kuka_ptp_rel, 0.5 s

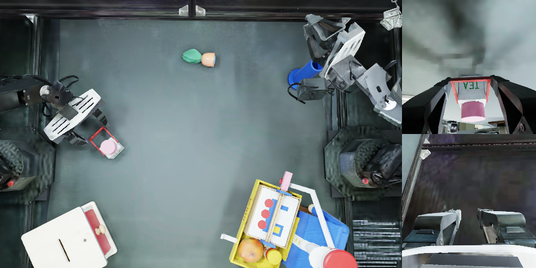R joints -42 -35 55 69 -15 -155, 281 -241 262, 80 53 -26, 21 15 97, 22. L joints 44 -9 54 -30 49 -70, 81 251 35, -30 -25 -92, 69 -72 -3, 51. Camera -7 3 835, 11 -4 -99, -1 -100 4

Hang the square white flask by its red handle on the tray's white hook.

R: GRIP(21.8)
L: PTP_REL {A1 -25.66, A2 -0.36, A3 -8.73, A4 34.01, A5 11.44, A6 -47.47}
L: GRIP(40.4)
